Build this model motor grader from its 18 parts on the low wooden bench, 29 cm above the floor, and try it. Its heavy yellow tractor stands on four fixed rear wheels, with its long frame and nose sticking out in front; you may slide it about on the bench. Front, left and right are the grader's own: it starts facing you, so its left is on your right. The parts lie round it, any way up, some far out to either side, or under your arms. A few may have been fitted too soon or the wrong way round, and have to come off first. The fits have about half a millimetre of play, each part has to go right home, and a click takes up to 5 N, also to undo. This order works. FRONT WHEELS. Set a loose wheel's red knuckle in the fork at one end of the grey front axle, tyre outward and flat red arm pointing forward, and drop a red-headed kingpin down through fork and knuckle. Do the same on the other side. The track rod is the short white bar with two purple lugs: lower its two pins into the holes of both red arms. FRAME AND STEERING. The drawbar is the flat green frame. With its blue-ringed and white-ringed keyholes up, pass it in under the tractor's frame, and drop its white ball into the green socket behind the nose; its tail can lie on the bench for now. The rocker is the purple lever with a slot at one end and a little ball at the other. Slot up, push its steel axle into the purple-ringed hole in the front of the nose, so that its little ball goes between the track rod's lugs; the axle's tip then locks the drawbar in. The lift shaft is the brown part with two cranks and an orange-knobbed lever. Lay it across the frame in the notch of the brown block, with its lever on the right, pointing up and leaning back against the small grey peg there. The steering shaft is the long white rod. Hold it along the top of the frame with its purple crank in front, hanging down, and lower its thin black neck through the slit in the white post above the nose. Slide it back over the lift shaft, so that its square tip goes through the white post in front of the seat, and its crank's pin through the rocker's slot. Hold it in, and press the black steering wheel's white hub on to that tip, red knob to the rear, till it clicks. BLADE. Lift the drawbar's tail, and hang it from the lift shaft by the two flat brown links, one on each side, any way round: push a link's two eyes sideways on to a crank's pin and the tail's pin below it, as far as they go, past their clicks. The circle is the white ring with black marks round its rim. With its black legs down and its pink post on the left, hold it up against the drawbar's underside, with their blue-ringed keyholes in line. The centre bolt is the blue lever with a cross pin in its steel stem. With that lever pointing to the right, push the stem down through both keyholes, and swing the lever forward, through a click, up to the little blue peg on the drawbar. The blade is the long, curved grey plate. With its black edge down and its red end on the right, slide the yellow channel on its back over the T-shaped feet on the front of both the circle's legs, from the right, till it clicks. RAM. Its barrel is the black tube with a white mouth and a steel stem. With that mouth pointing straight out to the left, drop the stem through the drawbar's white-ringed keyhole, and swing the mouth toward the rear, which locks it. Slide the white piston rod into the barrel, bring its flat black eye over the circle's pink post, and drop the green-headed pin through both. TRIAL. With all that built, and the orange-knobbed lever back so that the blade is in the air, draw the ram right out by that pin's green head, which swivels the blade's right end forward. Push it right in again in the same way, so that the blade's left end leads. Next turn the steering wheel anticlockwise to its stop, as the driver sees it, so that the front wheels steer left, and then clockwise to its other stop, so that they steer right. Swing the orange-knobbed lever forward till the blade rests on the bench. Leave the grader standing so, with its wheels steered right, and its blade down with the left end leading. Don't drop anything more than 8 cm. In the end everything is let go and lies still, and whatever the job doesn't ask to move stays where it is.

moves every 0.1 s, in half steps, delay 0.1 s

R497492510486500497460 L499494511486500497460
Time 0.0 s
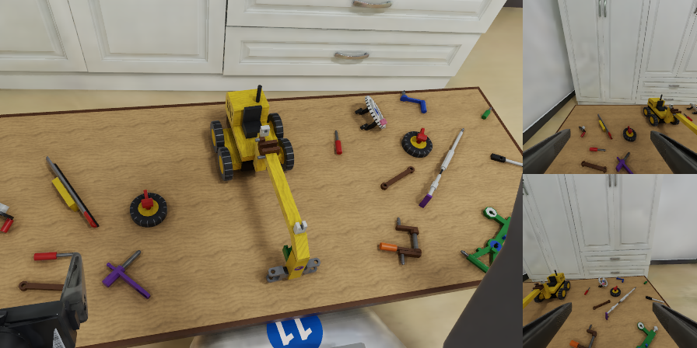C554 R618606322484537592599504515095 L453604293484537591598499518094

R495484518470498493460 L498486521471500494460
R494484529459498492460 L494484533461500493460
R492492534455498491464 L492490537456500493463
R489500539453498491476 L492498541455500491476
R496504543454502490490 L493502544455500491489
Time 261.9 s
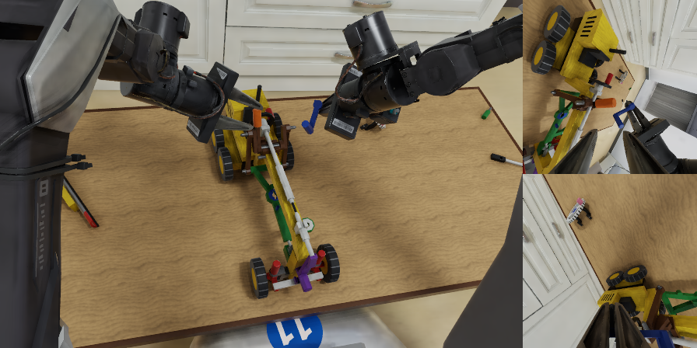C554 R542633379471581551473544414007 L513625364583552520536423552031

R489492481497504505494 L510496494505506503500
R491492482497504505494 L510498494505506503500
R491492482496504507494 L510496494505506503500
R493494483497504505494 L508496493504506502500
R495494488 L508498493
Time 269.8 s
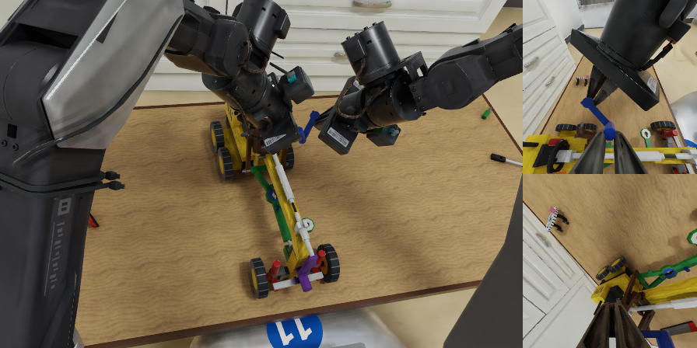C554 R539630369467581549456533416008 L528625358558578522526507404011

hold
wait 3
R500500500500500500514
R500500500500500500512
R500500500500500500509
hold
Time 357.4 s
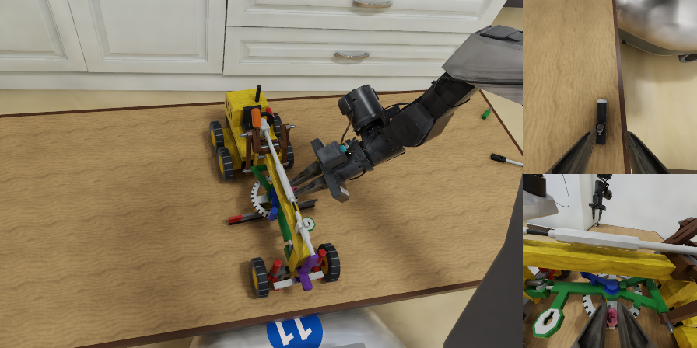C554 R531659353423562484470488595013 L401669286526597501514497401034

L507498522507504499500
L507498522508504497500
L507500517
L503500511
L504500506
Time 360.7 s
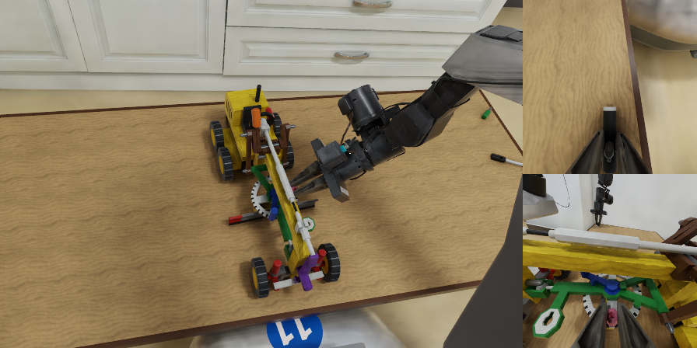C554 R531659353423562484470488595014 L403676290526597504514500401015

R500500500500500500507 L512450524504492497490
R504496500 L514454543507490499490
R509494500 L530458556507482495490
R511492501 L543454565508482493490
R508494502 L528466546506492496490
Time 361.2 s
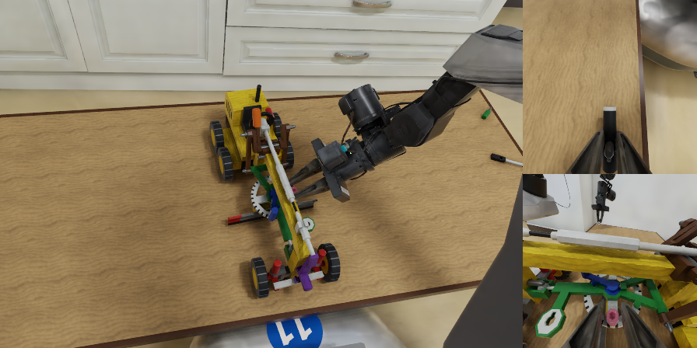C554 R532659353423562483470488594022 L409668297530595507527499404015

R512484506499502502513 L531468545505490494490
R519472507499502502513 L542468551505480489490
R523466512499502502508 L551464558506482488490
R504446513495506506500 L551464553505484489490
R484432514491510509500 L551462549504484488490
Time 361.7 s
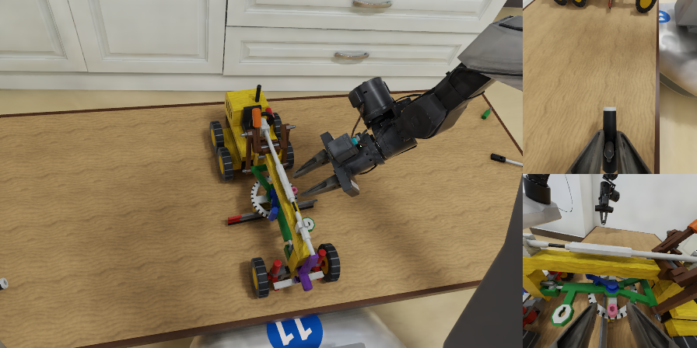C554 R535654354423561483471490595035 L419662307536592514542497409015

R472422515492510512500 L552462547505486487490
R476438512496506512500 L540470536505490491490
R472438506492506512500 L542470533503490490490
R467434503487508511500 L550464535501486485490
R461424502486506515500 L556460540502484483490
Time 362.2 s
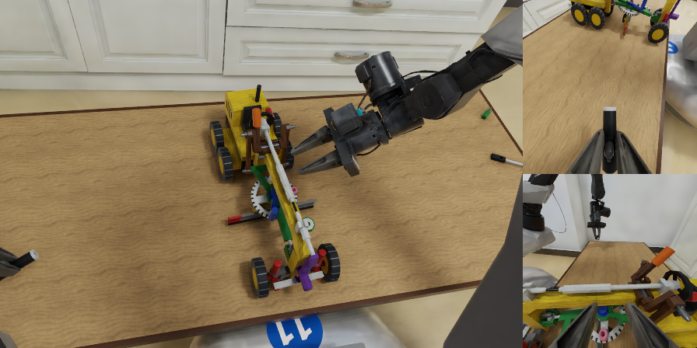C554 R530640356417554484480498598035 L429656314543588518554490417015

R472446501492502512500 L537470528503492490490
R470452501490504511500 L544468525503492490490
R463448497482506513500 L555460528499486484490
R462446496483504516500 L560456528500488482490
R456444493480504517500 L566450529498486479490
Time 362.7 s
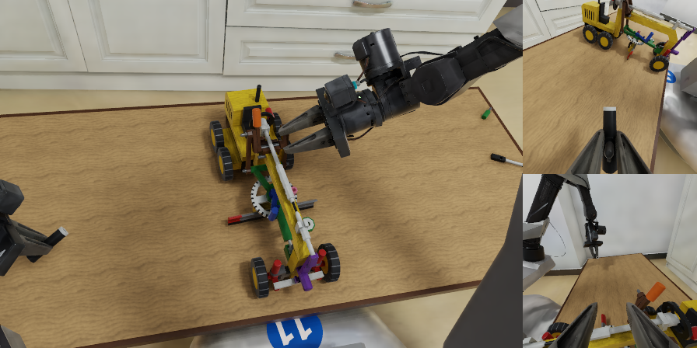C554 R523627356411543482485510598035 L440650320552583522563480425015

R451446491470504518500 L578444527493482474490
R451448486470500518500 L581442521493484474490
R454458485474498516500 L577442517495488475490
R466472487480498512500 L559452512497492480490
R468474484480496512500 L557452507494492481490
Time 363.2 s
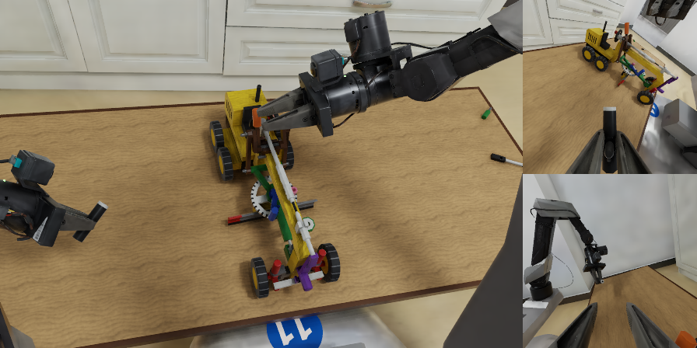C554 R513615355406525477485531594035 L457640324564573524568460439015

R467472481474496511500 L563448505490490477490
R470476484479496510500 L555454503494494481490
R470478480479492510500 L554454501494494481490
R469474477474490511500 L561448495488492476490
R474482480479492510500 L549454496492496480490
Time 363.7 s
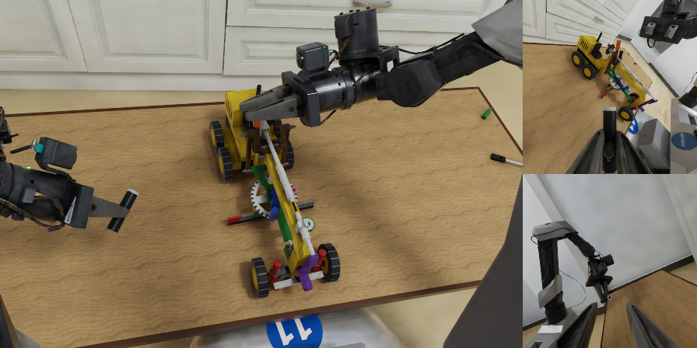C554 R506608351405511470478549584035 L469631324574564522565441452015

R475486478480490508500 L548452493492496480490
R473482473473488509500 L556446488485492477490
R478486477481490506500 L546454490491496482490
R478494473481486506500 L545452487491500482490
R477492470472482506500 L552446482483496476490
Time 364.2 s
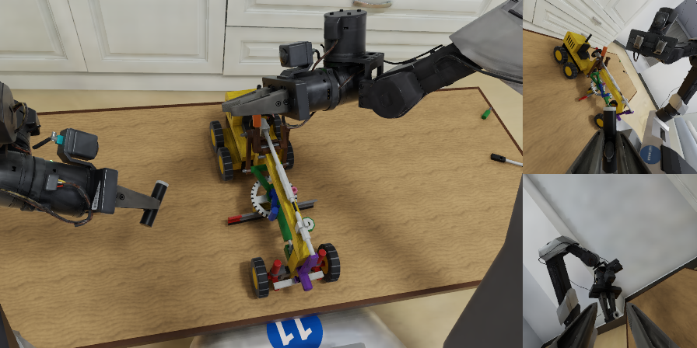C554 R501603347407499462469561573035 L479623322581555519558427463015

R481498477482488504500 L541454485489498481490
R482510470483486503500 L522472491500502491490
R481512463474478502500 L507484499
R483536455472474501500 L504488500
R484560456476476499500 L504488502
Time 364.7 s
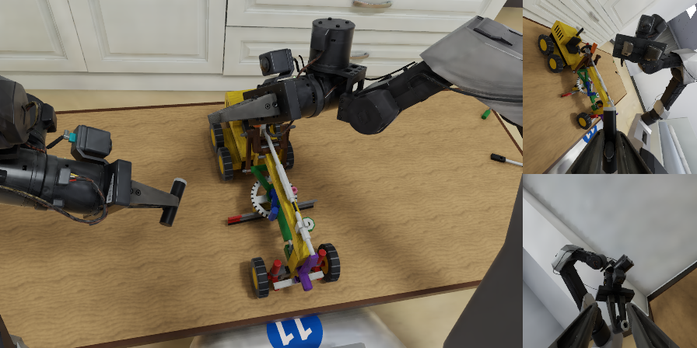C554 R497602340415485450457574551035 L486617319586548516550418472015

R489560465481482497500 L504490502
R487550469487488498500 L502490501
R487538469492490498500 L502492501
R486528470496490500500 L500496500
R488520476496492498500
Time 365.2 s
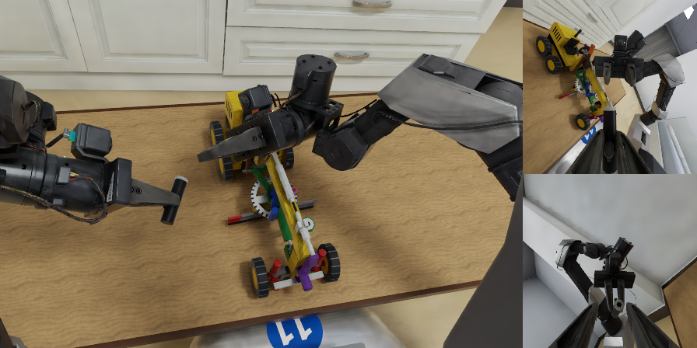C554 R495612333421479442452580536035 L487616320587547517550418471015

R490518479496494498500
R493514483496496498500
R493512483497496501500
R494510486497496501500
R495512484497494501500
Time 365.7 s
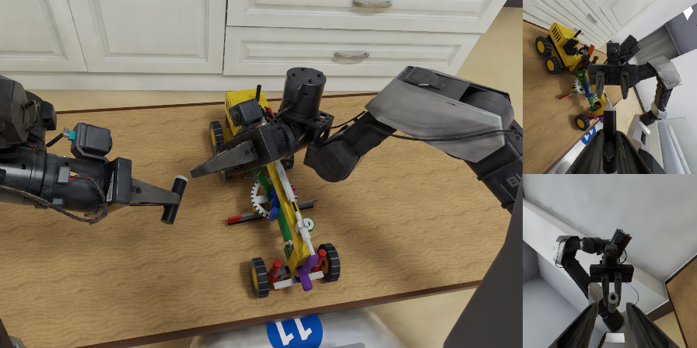C554 R493615330423478439451581532035 L487616320587547517549418471015

R496510487
R496506491
R496502494
hold
hold
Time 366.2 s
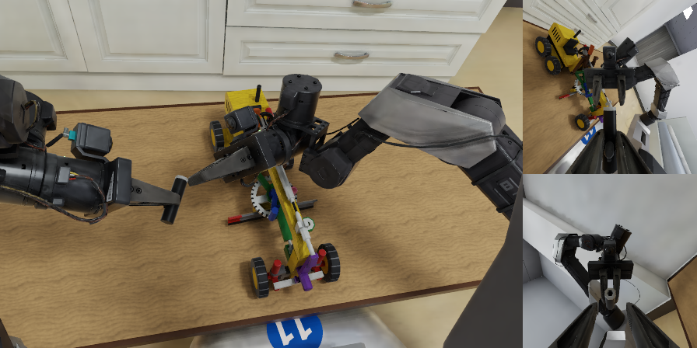C554 R492616328425477438451582530035 L487616320587547517549418471015

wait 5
R490494493499502497500
R481490488
R480488483
R483484485
R489490490
R491496491
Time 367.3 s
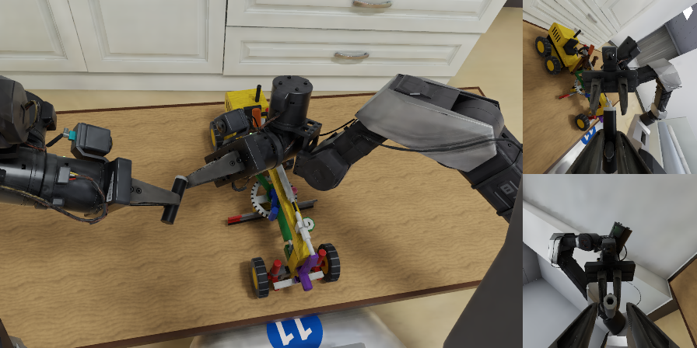C554 R489615325424478439452583529035 L487616319587546517549418471015

R490498493
R489500490
R489500487
R491502491
R494500495
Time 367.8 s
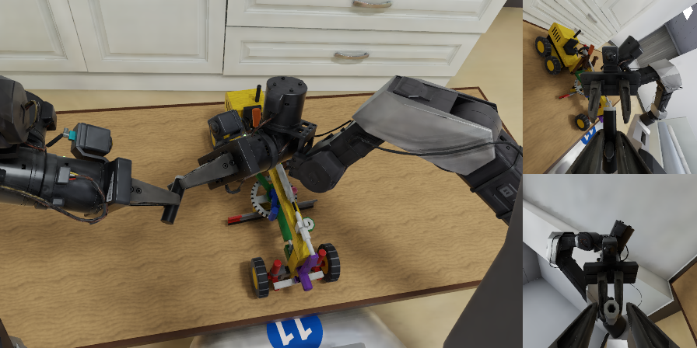C554 R486614323424478439452582529035 L487616319587546517549418471015

R497500496
R499500497501500498465
R498500499501500498465
R500500500500500500479
R499500502500502500486
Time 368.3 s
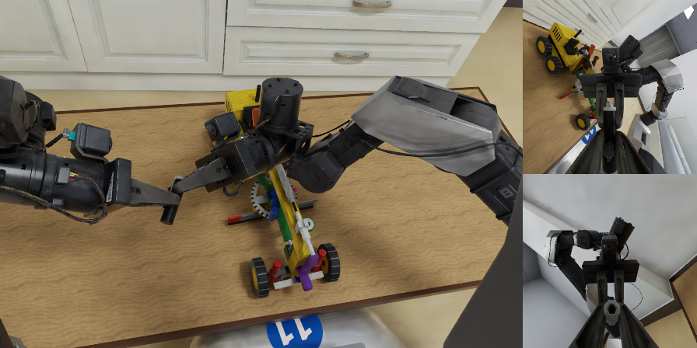C554 R486614322425478438452583529015 L486616319587547517550418471015

R499500502500502500486
R499500502500502500486
hold
hold
hold
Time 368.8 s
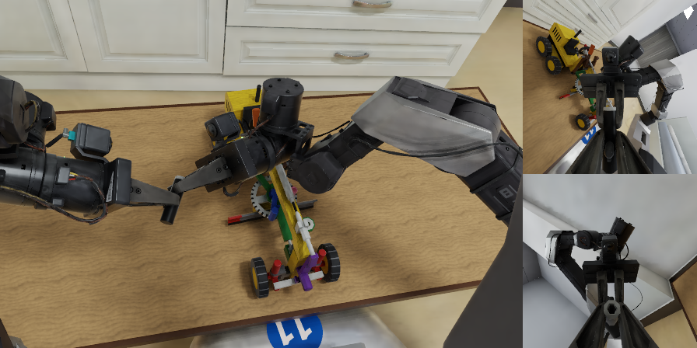C554 R486614322425478438452583529015 L486616319587547517550418471015

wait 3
L500500500500500500514
L500500500500500500512
L500500500500500500510
R504500497
L487496500
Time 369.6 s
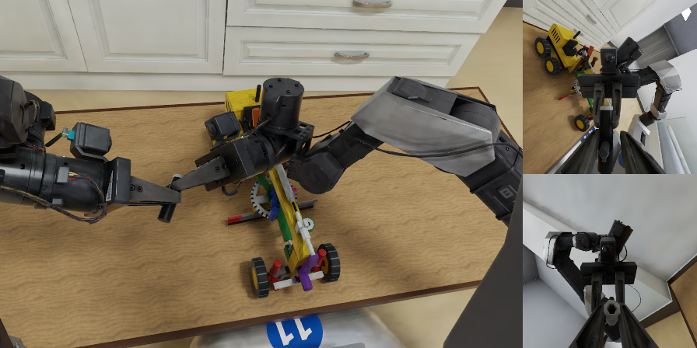C554 R485614323423478440453583530015 L487616320587546517549418471025

L475492501
L477494506
L478496507
L480494503
L479494502
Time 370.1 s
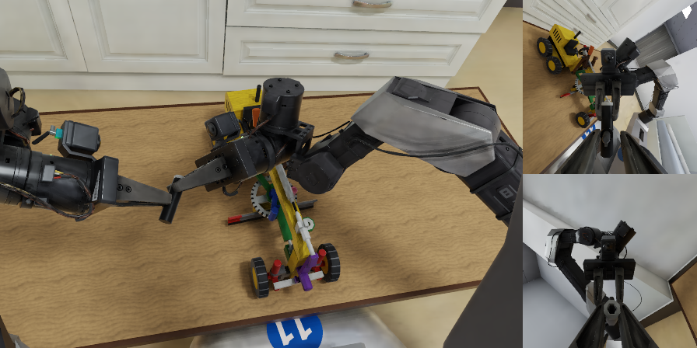C554 R486614322424478439452582530015 L483614318587546516549418470025

L480496503
L480496503
L480496503
L483496503
L487498503
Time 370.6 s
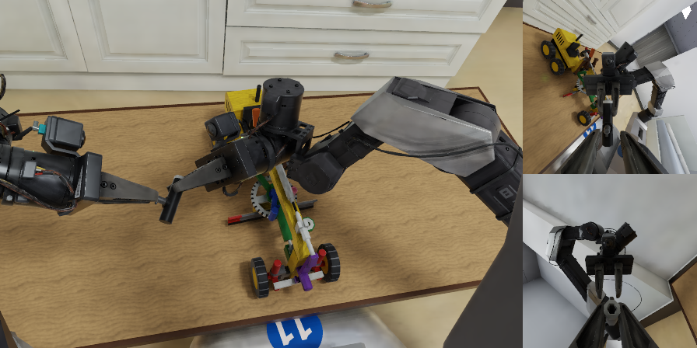C554 R486614322424478439452582530015 L480612318587546516549418471025

L493500505
L495502504
L495502504
L496502503
L496502503
hold
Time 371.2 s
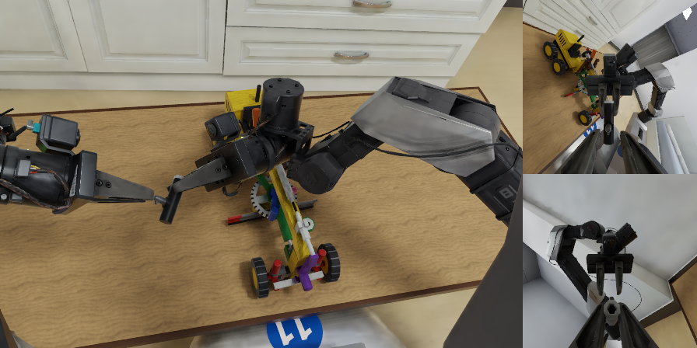C554 R486614322424478439452582530015 L479612318587546516549418471025

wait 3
R508482515496502491490
R516464531490506484490
R529466549485510477490
R537482559482512473490
R542506562481512468490
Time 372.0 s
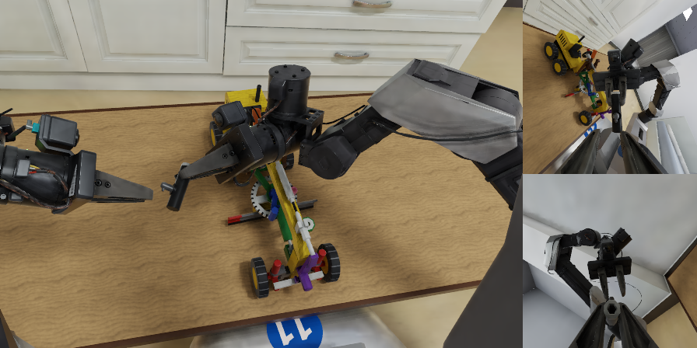C554 R489611327420483442464590523015 L479612318587547516549418471025

R546516560481512468490
R550520555480514469490
R553520554480514469490
R556522549478514468490
R558520545478514468490
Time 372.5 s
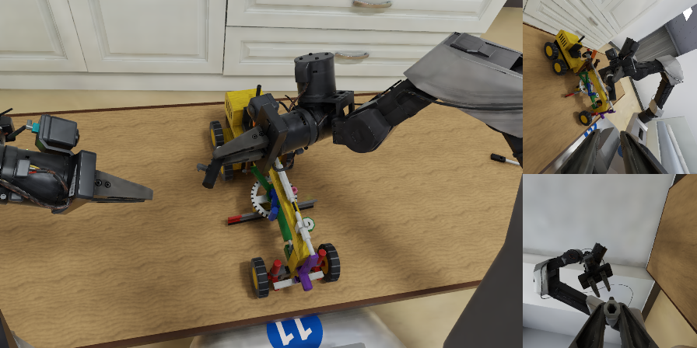C554 R499617338413497451492599507015 L479612318587547516549418471025

R560520540477514470490
R561518538477514470490
R564520533477516470490
R567518532477516470490
R569518524476516472490
